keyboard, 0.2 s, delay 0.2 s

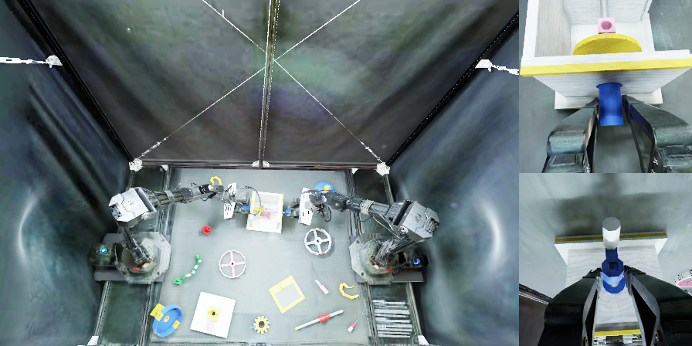R 168 1165 413, -51 86 4, -11 -1 -99, 20. L -14 1169 428, 70 71 -7, -9 -1 -100, 21. Camera 1236, 3 89 46, 100 -3 0

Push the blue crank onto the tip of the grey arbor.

R> a1 s1 x12 L> x12
